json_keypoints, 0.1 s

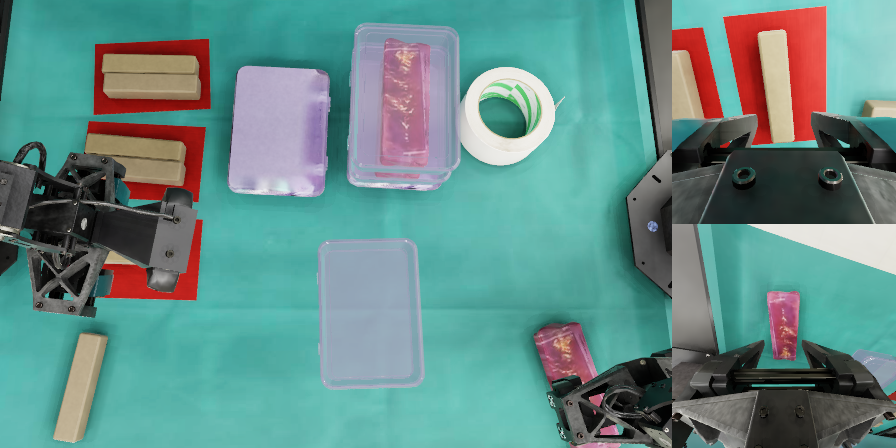R -184 -289 57, 0 0 -100, -25 97 0, 64. L -34 241 75, -1 1 -100, -99 12 1, 44. Camera -134 10 680, 21 -3 -98, 0 -100 3
{"right": {"points": [-183.5, -289.1, 176.9, -173.1, -330.2, 57.0, -194.1, -248.6, 56.8]}, "left": {"points": [-32.7, 239.6, 195.0, -65.1, 244.7, 75.3, -1.9, 237.1, 74.8]}}

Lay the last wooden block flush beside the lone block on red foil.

{"right": {"points": [-183.5, -288.9, 176.9, -173.1, -330.3, 57.0, -194.2, -248.2, 56.8]}, "left": {"points": [-53.1, 243.8, 204.6, -84.6, 254.5, 84.8, -22.8, 234.1, 84.4]}}
